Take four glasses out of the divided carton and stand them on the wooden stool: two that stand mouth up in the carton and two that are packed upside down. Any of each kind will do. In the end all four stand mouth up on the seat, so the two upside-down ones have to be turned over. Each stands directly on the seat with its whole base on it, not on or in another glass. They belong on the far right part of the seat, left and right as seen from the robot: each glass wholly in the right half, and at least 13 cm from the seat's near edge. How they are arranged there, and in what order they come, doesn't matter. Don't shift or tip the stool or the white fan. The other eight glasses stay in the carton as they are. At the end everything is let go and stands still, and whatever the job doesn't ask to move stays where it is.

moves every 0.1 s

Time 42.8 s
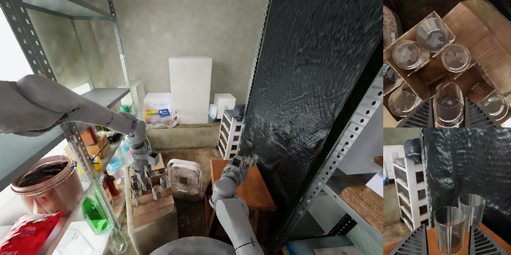C531 R571639388549534580584504447062e539604234 L440660376500600499467499406043e433517313 E500530

R478484466509493522513 L496456503
R485485474513491527508e517500448 L497456504501497500490
R492488482514491529500e522500457 L497458505501494500490
R495487487514491528500 L498462503501481500490
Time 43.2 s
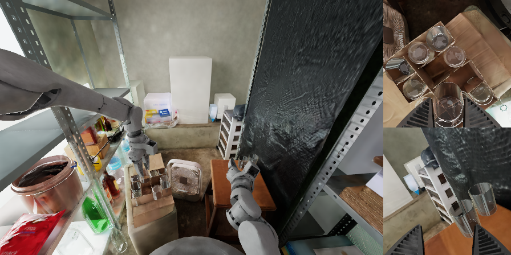C531 R564632380524532592580547463071e544604216 L440645376501600500475500403043e429507310 E500530

R493486488514490528500 L498465503501469500490
R492487487514490529500 L513465503498468496490
R492487487514490529500 L527464504496470491490
R492488488513491529500 L545471504495480484490e494503499
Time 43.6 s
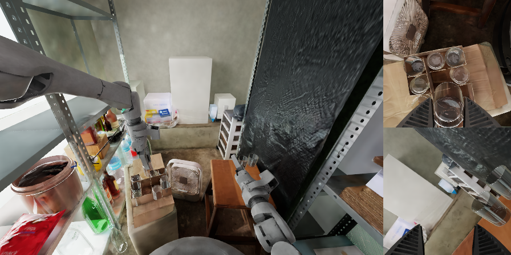C531 R560625376499516599556582488071e548603208 L450631377512599498514496401043e428501308 E500530

R492490489513490529500 L557479504495489480490e492512502
R490490490513489529500e515503500 L560488499493492478490
R489491490513489529500e515505506 L562489499493493478490
R489490491513490528500 L564487501494494477490
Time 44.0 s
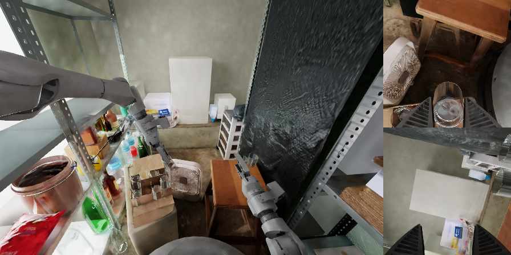C531 R557619372483490598516598512071e553604209 L476623378542590493522482404043e427507309 E500530

R489488492514490529500 L565487501494494477490
R490489493513490526500 L565488501493494478490
R492491495511491522500 L565488500493494478490
R494493498507494515500 L565488499493493478490e500534505
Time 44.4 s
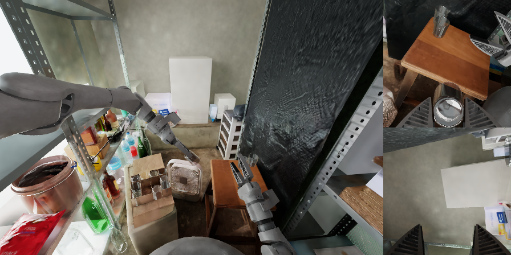C531 R554614369479467592480593529071e556607216 L504614379570571491521467408043e429516312 E500530

R495495500504496510500 L565489500493493477490e499537504
R496497500502498505500 L560495498492493478490
R496499500 L563494499492493478490
R497500500 L560491499493494480490
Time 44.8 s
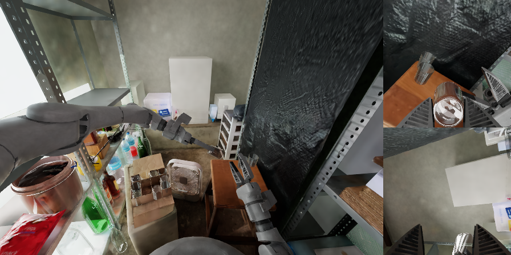C530 R554613369479463591474591531071e556607218 L527609380588547493518454413043e431528313 E500530

R497500500 L552494498494494483490
R497500501 L537496499496496488490e506525500
R497499500 L523499497497498493490
L510504497498499497490
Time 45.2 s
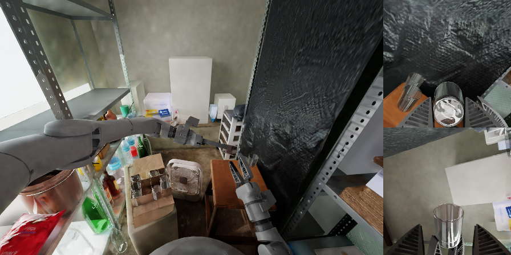C531 R553613369479463590473591531071e556608219 L543606380595530497514446417043e434538314 E500530

L503503498
L501499500
L501498500
L501498500
L501498500
hold
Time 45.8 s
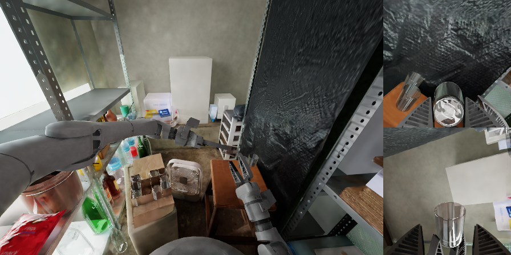C531 R553613369479463590473591531071e556608219 L544606379596529497514446417043e434539314 E500530

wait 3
R499500504
R498499508
R497495517
R496492523
R496489525
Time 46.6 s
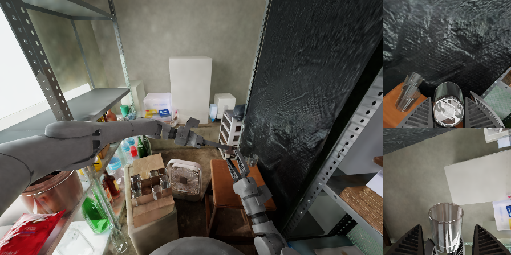C531 R551611375478463590473591531071e555608223 L544606379596529497514446417043e434539314 E500530

R497489524
R499491519
R500494513
R502497507
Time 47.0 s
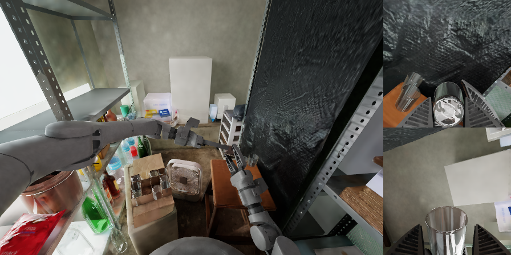C531 R549609381478463590473591531071e554608228 L544606379596529497514446417043e434539314 E500530

R502499504
R503499503500500500471
R502499503500500500471
R502499502500500500487
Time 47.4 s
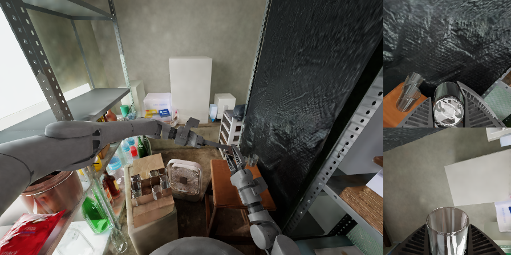C531 R549608381478463590473591531053e554608228 L544606380596529497514446417043e434539313 E500530

R502500502500500500490
R502500502500500500490 L500500500500500500518
R502500502500500500490 L499500500500500500518
R509502501 L493498500500500500513
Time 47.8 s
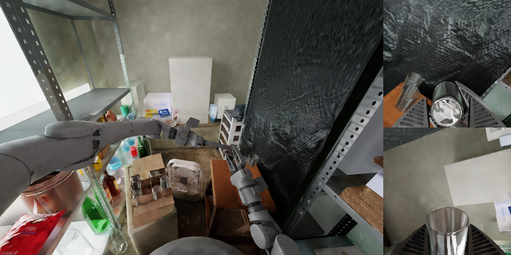C531 R550609382478463590473591531053e555609228 L544606379596529497514446417058e433538313 E500530

R515503500 L487496501
R522508498497503492490 L470494501500500502500
R527513496493506484490 L456493501500501503500
R525516493489509475490 L445511500502502512500
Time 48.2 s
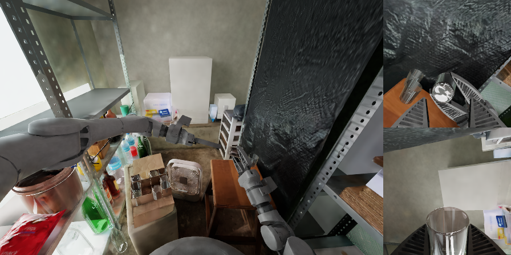C531 R558613381478473594489596525053e558608224 L531605379594533495514446417059e427535312 E500530

R520517491486510470490 L441528497503502520500
R520515489486511469490 L442534495504503523500e478480492
R521514489486511470490 L444537495505504525500e483483493
R519514490485511470490 L446542493504503525500
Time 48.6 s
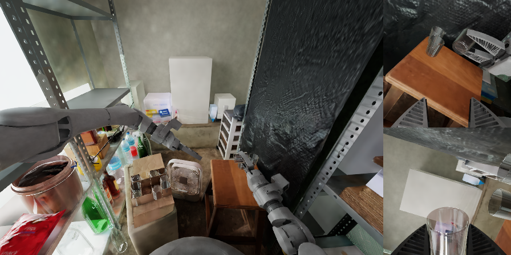C531 R566620378487503599534594501053e558606212 L509620376579561493525458413059e420528309 E500530

R518512490486511469490 L447542493504503525500
R518511490487511470490e493495487 L446540494504504526500
R519511491486511470490e493497494 L447538494505504526500
R518511492486511470490 L447538494505504525500
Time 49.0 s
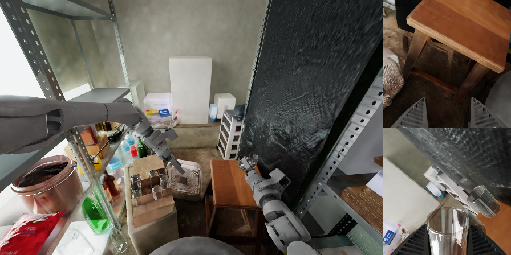C531 R574627374510527596570567474053e556605207 L487638372551586494533474409059e419522309 E500530

R515510493486510470490 L446539494504505525500
R516509494486510470490 L446540494504504526500
R516509495486509470490 L449540493505504526500e505507503
R521513505487509471490 L454535493504504523500e505512503
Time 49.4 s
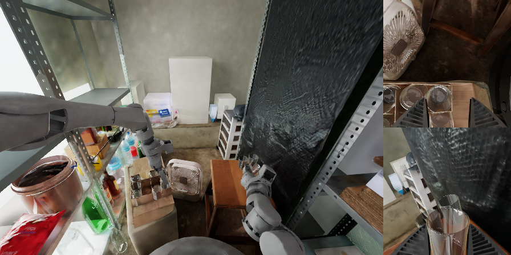C531 R581633371538536585585524452053e554606213 L466654370518598498533492406059e421522310 E500530

R527517514487509471490 L459536489502504519500
R528515530492506482490e484505545 L471526492502503514500
R526512541497502492490e485503544 L482515496501502509500
R516509532 L491507499501501505500
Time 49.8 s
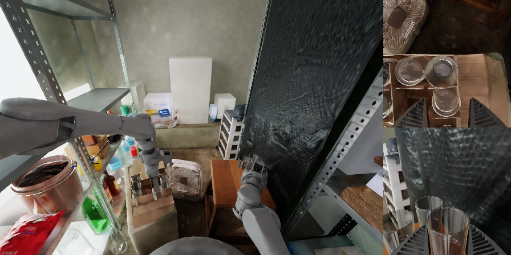C531 R592640381551535578584500445053e551608228 L456663367501600500531500405059e424525311 E500530

R510504522 L495503501
R505500511 L497501501
R501497505 L497501501
R500498502 L497501501
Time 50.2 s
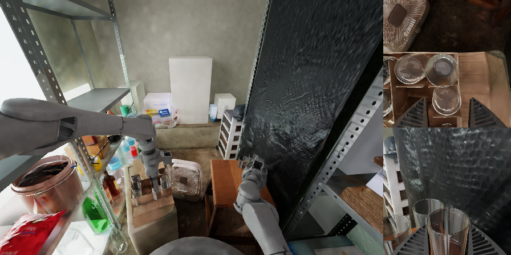C531 R594641385551535578584500445053e551608232 L456663367500600500530500405059e424526311 E500530

R500498502 L498500501
R500498502 L498500501
R500498501
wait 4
R500502500 L500503501
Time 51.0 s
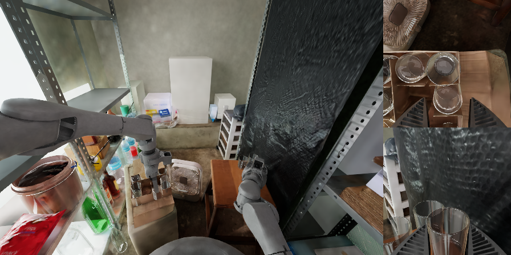C531 R594640385551535579584500445053e552608232 L455663367500600501531501405059e424526311 E500530

R500504500 L500506501
R500508499 L501511500
R499509499 L502514500
R499510498e492498499 L502515500
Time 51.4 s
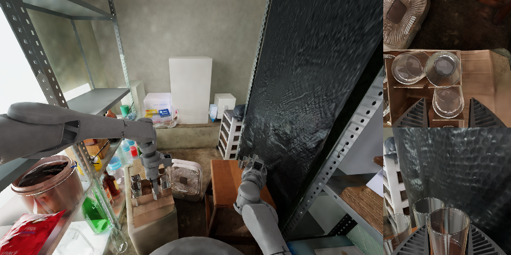C531 R594642385551534579584500445053e551608232 L455667368499600501531501405059e425528311 E500530

R499510498e491498498 L502514500
R498510498 L502511500
R499507498 L502508500
R500504499 L502504501
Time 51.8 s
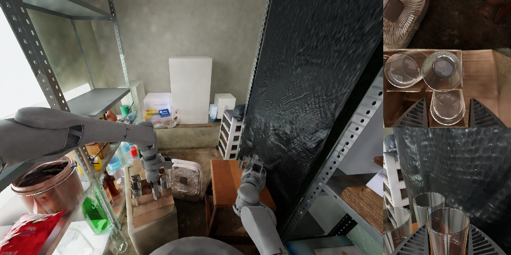C531 R594645385551535579584500445053e549608232 L455671367499600500531501405059e426531312 E500530

R500502499 L502502501
R500502499500500500514 L502501501500500499474
R500502499500500500506 L501502501500500499474
R500503498 L501501501500500499486
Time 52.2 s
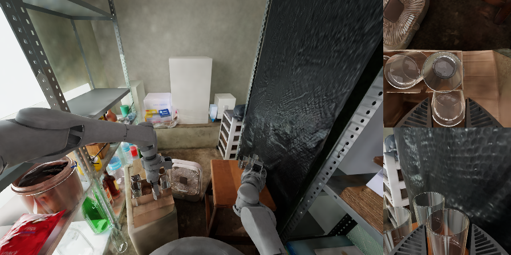C531 R594645385551534579584501445060e549608232 L455671368500600500531501405047e426531312 E500530

R500503499 L501501500500500499487
R497499494 L500495501500500500487
R494496489 L500489501
R484492476 L499477502
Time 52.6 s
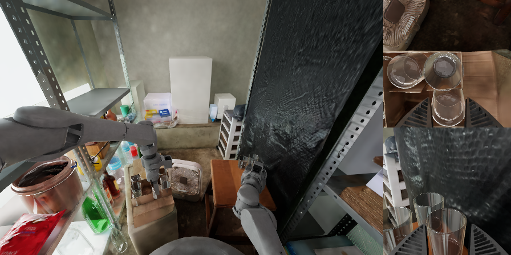C531 R592643382551534579584501445059e549607228 L455669368500600500531501405047e426529312 E500530

R477489466 L498468502
R473486463504497511514 L498461502
R471484465509494521514e494487447 L499459501
R476485474512493527508 L499458501500498499490e488479493
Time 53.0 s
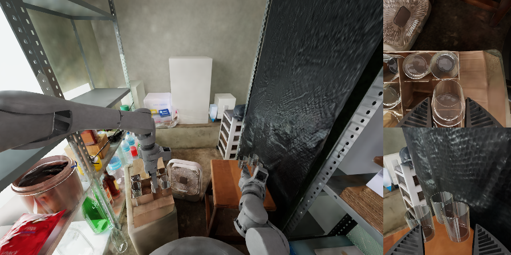C531 R581636370539535585585522452071e546604212 L455655368500600500531500405047e423521310 E500530

R481489483513493529500 L499457501e489480493
R484487488514492529500 L502453502499487499490
R484487488514492530500 L509447503499476497490
R483487488513492530500 L530458502495478489490
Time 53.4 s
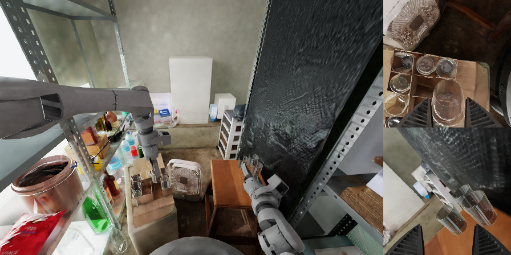C531 R573630366514528595570565471071e547600201 L460636368506600499549496413047e420514308 E500530

R483488488513492529500e511494481 L547472499492485482490
R483487489514492529500e513496485 L559481499491489478490
R484490489513492529500 L564485499491492476490
R483490489513492529500 L564487499491492476490
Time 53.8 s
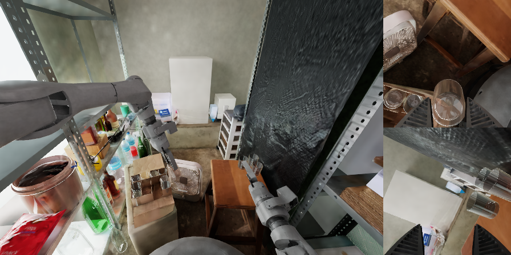C531 R566622363494508600537593495071e550599196 L483626368537593490557469424047e422517309 E500530

R481490490513491529500 L565487499491492476490
R481491490513491530500 L564487499491492476490
R481488492514491530500 L564487498490492476490
R483490494512492526500 L564487498490492476490
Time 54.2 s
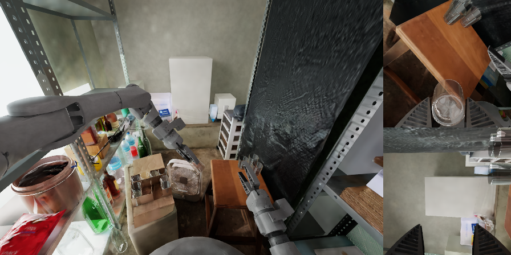C531 R559617358485483597495598517071e552600199 L510619368567573485550442436047e426525312 E500530

R485491495510493522500 L565487498491492476490
R488492497507495516500 L564488499491492476490
R490495499505496510500 L563489498491492476490
R494497500503498505500 L556491498492493479490
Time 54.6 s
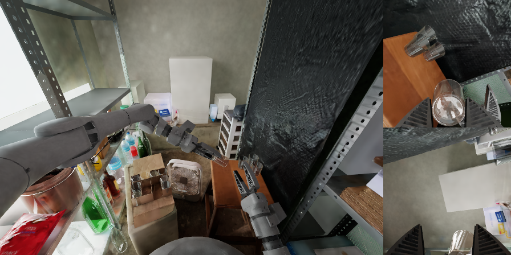C531 R556615357484471594475594525071e552602203 L535612368588545487533421449047e430537313 E500530

R496499501 L548493498492494482490
R497498501 L533495499494496488490
R498498500 L523497499497497492490
R498498500 L511496500499498496490
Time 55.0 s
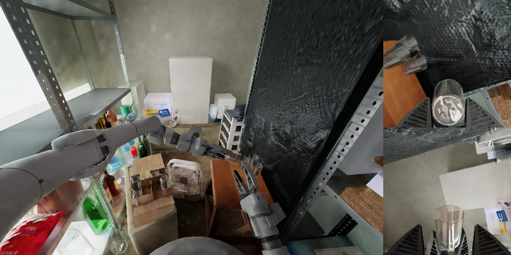C531 R556615357484470594474593525071e552603204 L547610368595531490523413456047e434545312 E500530

R498499500 L504499499
R498499501 L501498500
L501498500
L500498501
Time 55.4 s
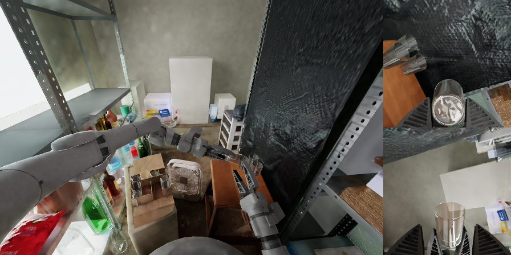C531 R555614357484470594474593525071e552603204 L548610368595530490523413456047e434546312 E500530

L500498501
hold
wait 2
R499499504
R499499508
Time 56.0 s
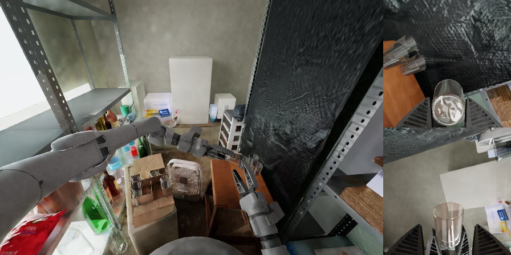C531 R555614358483470594474593525071e552603205 L548610368595530490523413456047e434546312 E500530

R498497516
R497495522
R497492525
R498491525
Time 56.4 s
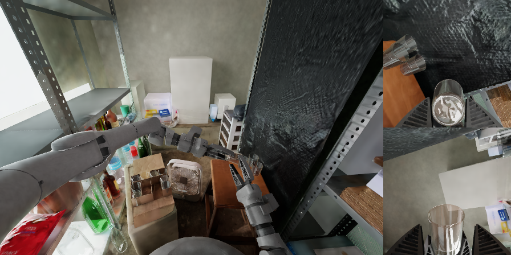C531 R553612366483470594473593525071e552605210 L548610368595530490523413456047e434546312 E500530

R499493519
R500496513
R501499506
R502500503e505501501
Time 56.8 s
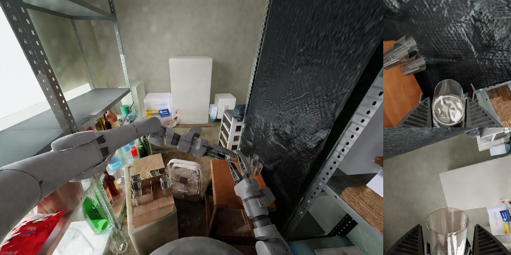C531 R552611370483470594473593525071e551606214 L548610368595530490523413456047e434546312 E500530

R502501502500500500471e506501500
R503501502500500500471
R503500501500500500487
R503501500500500500489
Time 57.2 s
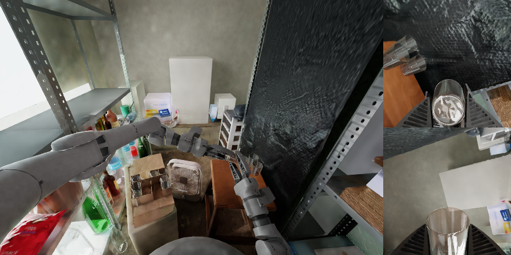C531 R552611371482469594473593525054e552606214 L548610368595530490523413456047e434546312 E500530

R502501500500500500489 L500499499500501500514
R502501500500501500489 L499499499500501500514
R509503500 L495498500500500500511
R515505499 L489500501
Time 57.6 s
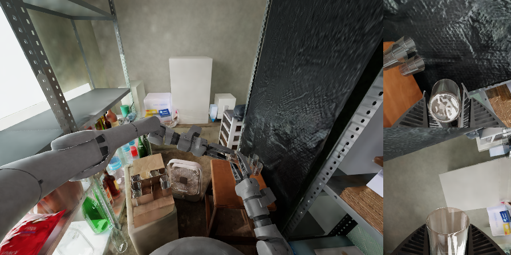C531 R554612371483470594473593525054e553606213 L547609368595529490522413456059e433545312 E500530

R519508498496502492490 L477495502
R519512497492503484490 L468492503
R515514495489507475490 L462492504
R508515494486508470490 L462491504
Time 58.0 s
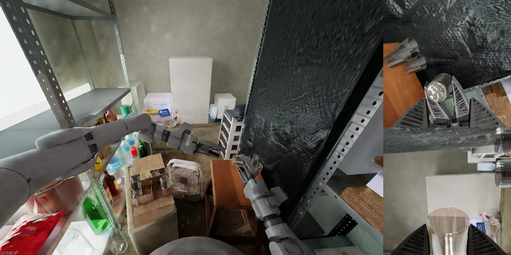C531 R560617370483487598500599513054e555605208 L535605369595529490522413456059e428542311 E500530

R506512494486509470490 L471494504
R507511494486509470490 L481496503
R507511495486509470490 L491500501
R507510495487509470490 L495502500
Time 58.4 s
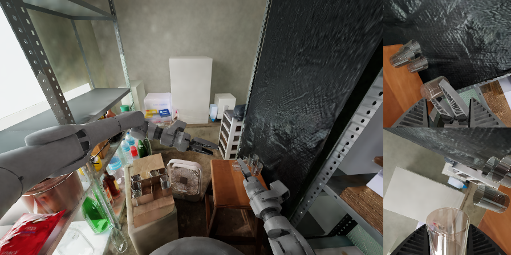C531 R562623369493511599539592492054e553601200 L529603370595529490522413456059e425540310 E500530

R507509495487509470490 L498503499
R507509496487509470490 L498503499
R506508497487509470490 L499502499
R505508498486509469490 L499502500
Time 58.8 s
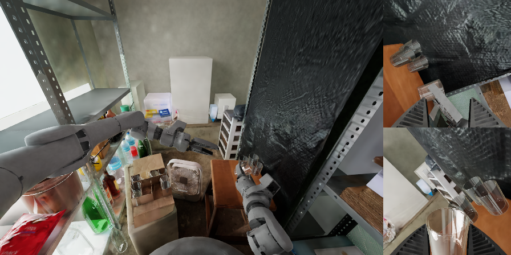C531 R565630366519532593574557465054e550601201 L529603370595529490522413456059e425540310 E500530

R504508499486508469490 L499502500
R504509500486508470490
R510513510487508471490
R515516520487507472490e475505545
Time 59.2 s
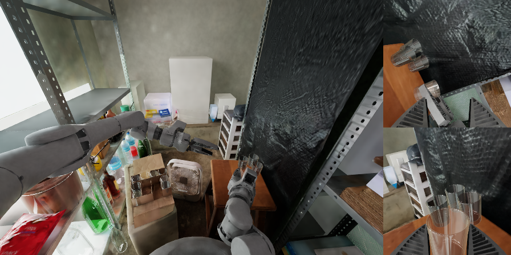C531 R570635367545536582585512448054e546604212 L529604370595529490522413456059e425540310 E500530

R519514533492504483490e478504545
R520514539497502495490
R517506532
R509502522
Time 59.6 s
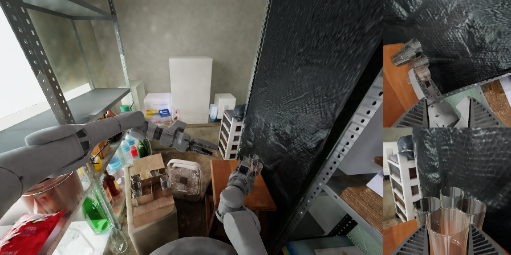C531 R577641379551536578584500445054e542605226 L529604370595530490522413456059e425540310 E500530

R504499511
R501498505
R500498502
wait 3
R500501501
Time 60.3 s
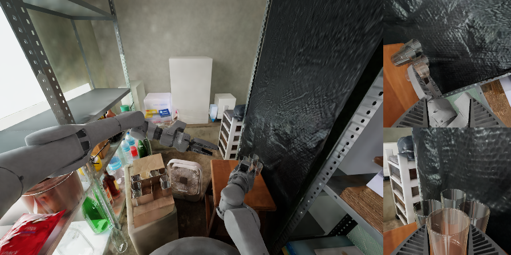C531 R578641381551535578584501445054e542606228 L529604370595530490522413456059e425540310 E500530

R500503500
R500505499
R500507499
R499509499
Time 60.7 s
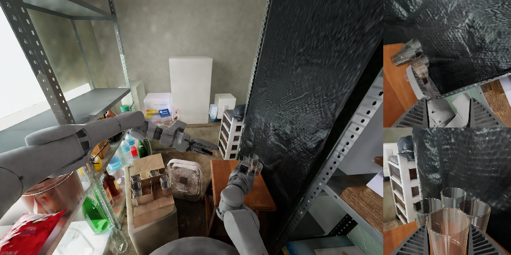C531 R578642381551535579584501445054e542606228 L529604370595530490522413456059e425540310 E500530

R499509498
R500507498
R500505499
R500504498
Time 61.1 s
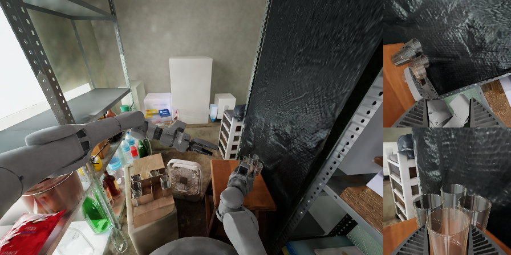C531 R578644380551535579584501445054e543606228 L529604370595530490522413456059e425540310 E500530

R500503499
R500503499500500500514
R499503499500500500506
R499503499
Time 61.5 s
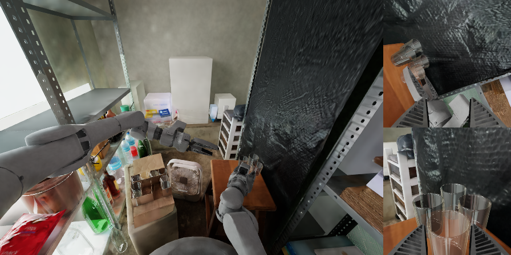C531 R578644380551534579584501445061e543606228 L529604370595530490522413456059e425540310 E500530

R499502499
hold
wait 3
R497499495
R494497491
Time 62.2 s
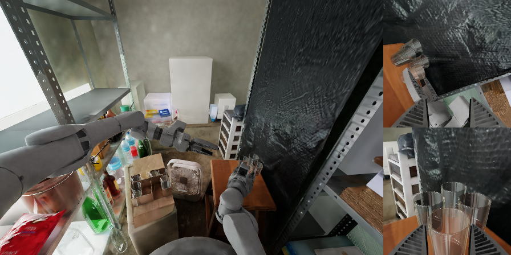C531 R577645380551535579584501445060e542606227 L529604370595530490522413456059e425540310 E500530

R488491479
R482488470
R480489465
R481489464e486487467
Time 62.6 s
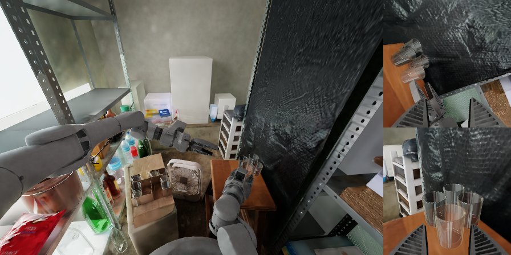C531 R569639369551534579584501445060e540603217 L529604370595530490522413456059e425540310 E500530

R487493473e487488475
R490499482
R496500492
R500500497
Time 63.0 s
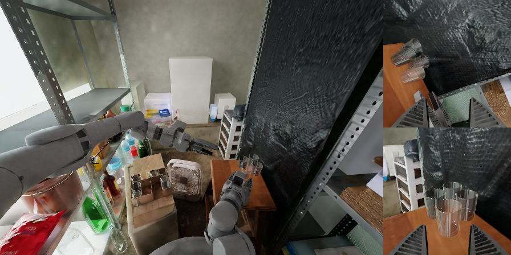C531 R566637363551534579584501445060e537600211 L529604370595530490522413456059e425540310 E500530

hold
hold
hold
hold
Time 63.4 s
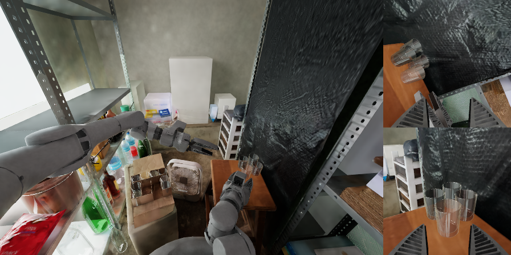C531 R566637363551535579584501445060e537600211 L529604370595530490522413456059e425540310 E500530

hold
hold
hold
hold
